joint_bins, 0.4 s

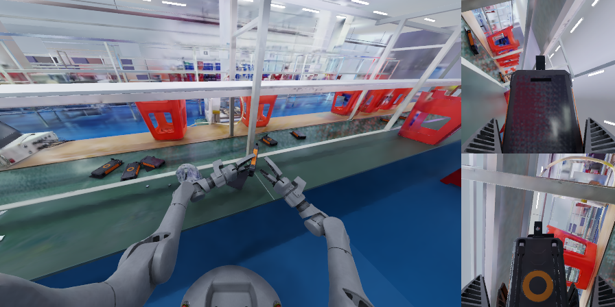R joints -51 3 30 -86 53 -56 50, 594 -168 196, 78 56 27, 35 -3 -94, 119. L joints 32 -5 -6 -66 -43 53 -49, 619 -103 205, 47 -86 20, -35 2 94, 97. Base. Camera 48 24 639, 83 -1 -56, 0 -100 2

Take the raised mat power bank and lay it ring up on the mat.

146 137 121 138 123 135 117 253 128 128 128 128 128 128 128 119 128 128 128
